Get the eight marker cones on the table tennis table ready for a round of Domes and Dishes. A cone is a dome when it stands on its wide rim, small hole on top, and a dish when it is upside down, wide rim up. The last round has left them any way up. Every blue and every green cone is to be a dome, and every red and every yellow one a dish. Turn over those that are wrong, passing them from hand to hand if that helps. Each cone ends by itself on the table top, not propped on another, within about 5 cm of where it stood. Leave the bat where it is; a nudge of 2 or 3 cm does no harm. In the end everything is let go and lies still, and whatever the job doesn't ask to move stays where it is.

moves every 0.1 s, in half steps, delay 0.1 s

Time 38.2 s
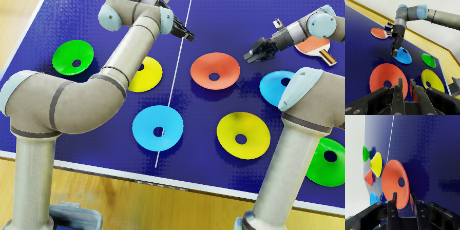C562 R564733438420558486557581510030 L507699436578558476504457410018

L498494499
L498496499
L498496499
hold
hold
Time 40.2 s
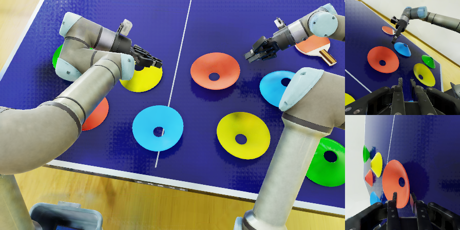C562 R564733438420558486558581510030 L478702405584554496527453416018

L454512415497486498500
L467510434498488499500
L479506459499492497500
L491502484
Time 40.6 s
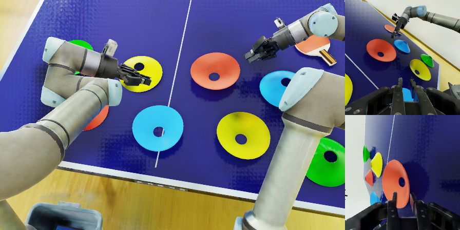C562 R564733438420558486558581510030 L470704391584553503533452419018

L497500498
hold
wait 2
R464502485500492500500
R372504447501470498500
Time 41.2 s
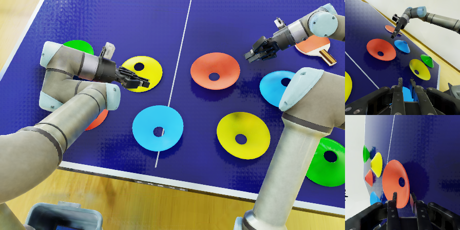C562 R564733438420558486558581510030 L469704390585553503533451419018

R260506387501440498500
R307500407501450498500
R289500373500442500500
R283498340500434500500
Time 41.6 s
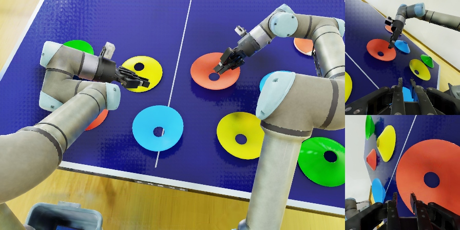C562 R532734423428559464553581526030 L469704390585553504533451419018

R307498354500442500500
R360496371500452500500
R412496409500468500500
R425496422500472500500
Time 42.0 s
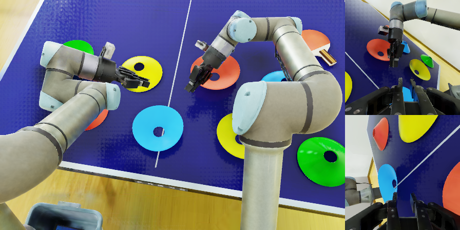C562 R505734402441559445543581540030 L469704390585553504533451419018

R480496479500494500500
hold
hold
hold
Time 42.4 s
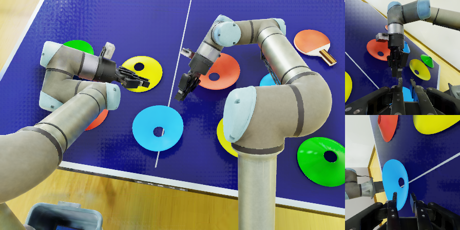C562 R495734392448558438538581544030 L469704390585553503533451419018

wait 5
R498506496
R495514494
R491522492
R490522490
R491526489502498501500
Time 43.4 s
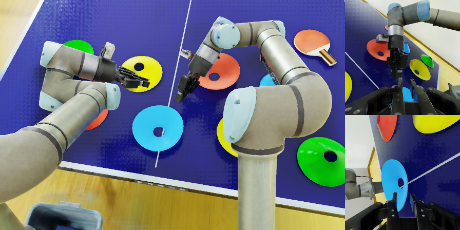C562 R494736392447559438538581544030 L469704390585553503533451419018

R491526489
R491526489
R490524490
R487526487
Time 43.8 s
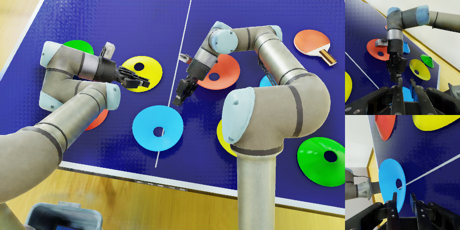C562 R493740390448559439538581546030 L469704390585553503533451419018

R485524483
R483522479
R483520479
R482518480
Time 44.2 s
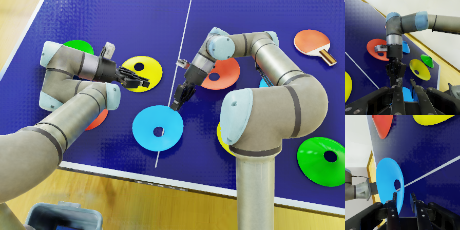C562 R491744387448559438538581545030 L469704390585553503533451419018

R484518482
R486512485500500500470
R491510489500500500470
R495504494500500500471
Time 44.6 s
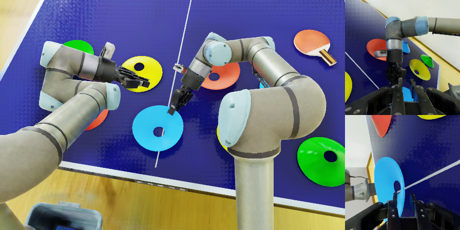C562 R488747384448559438538581545021 L469704390585553503533451419018

R498502496500500500487
hold
hold
R498490499
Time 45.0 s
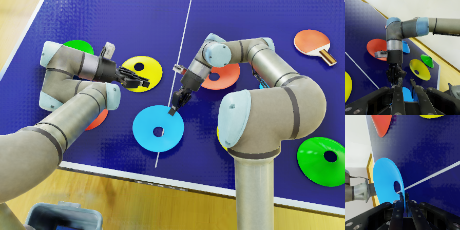C562 R488747384447559439538581545005 L469704390585553503533451419018

R498480499
R500470500505496503496
R502468501510494510497
R502468501520490516497
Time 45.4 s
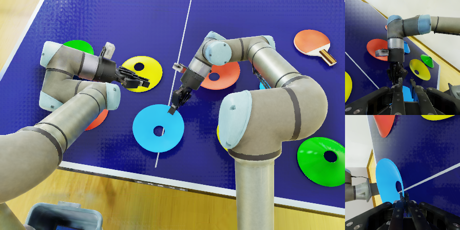C562 R488744383447559439536581547003 L469704390585553503533451419018

R500468500525490520497
R500468500530488520497
R502468501531488521497
R502470501531488521497
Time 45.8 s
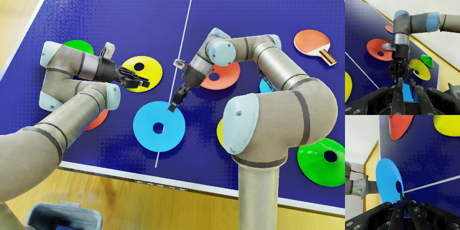C562 R488739383445562444526577559003 L469704390585553503533451419018

R502468501533486520497
R502468501531486519497
R502468501532486517497
R502470501532486517497
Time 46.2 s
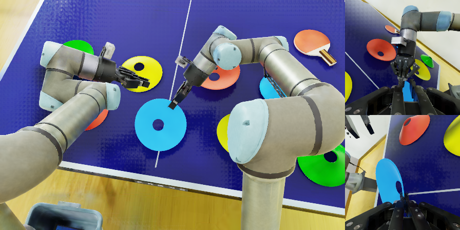C562 R488733383441565452511566575003 L469704390585553503533451419018

R502468501532486517497
R502468501532484517497
R502470501533486515497
R503470499534484514497
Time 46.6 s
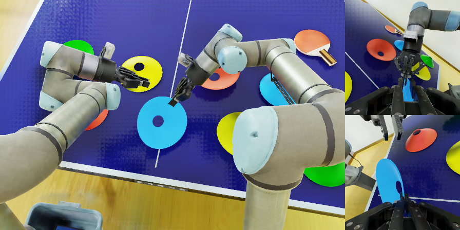C562 R488727383438568460496548588003 L469704390585553503533451419018

R504468501534486514497
R503468502534484514497
R502468501534484514497
R502470501534484511497
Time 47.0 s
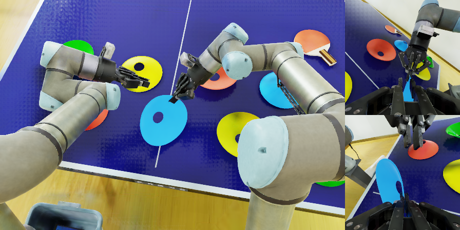C562 R489721383435570469484527595003 L469704390585553503533451419018

R503468499534484511497
R504470501535484509497
R503468499535484509497
R502468501536484508497
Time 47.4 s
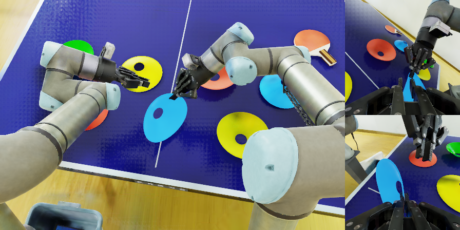C562 R489716383433571478473505596003 L469704390585553503533451419018

R502468501535484509497
R504470501536484508497
R504470501534484506497
R504468501535484505497
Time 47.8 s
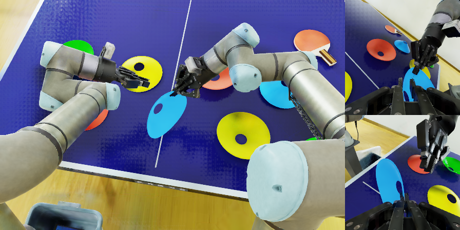C562 R490710383432572487464482592003 L469704390585553503533451419018

R503468502534482504497
R503470499535484502497
R503470499535484502497
R503470499538484501497
